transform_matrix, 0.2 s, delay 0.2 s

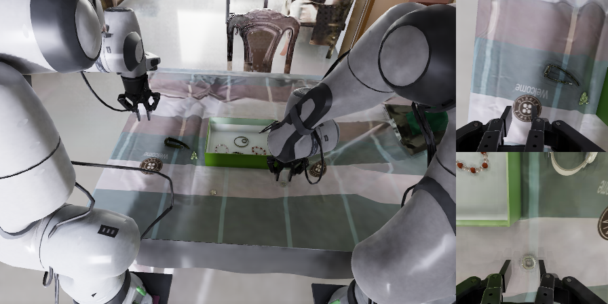R 421 -151 35, 0 0 -100, 1 -100 0, 39. L 538 345 179, 0 0 -100, 16 -99 0, 30. Camera -214 24 800, 70 2 -72, 6 -100 2
right matrix: 1.000 0.013 0.003 0.421 0.013 -1.000 0.002 -0.151 0.003 -0.002 -1.000 0.035; gripper: 0.039
left matrix: 0.986 0.164 -0.002 0.538 0.164 -0.986 0.002 0.345 -0.002 -0.002 -1.000 0.179; gripper: 0.030

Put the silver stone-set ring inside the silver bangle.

right matrix: 1.000 -0.006 0.003 0.416 -0.006 -1.000 -0.005 -0.154 0.003 0.005 -1.000 0.033
left matrix: 0.986 0.164 -0.003 0.538 0.164 -0.986 0.002 0.345 -0.003 -0.003 -1.000 0.179
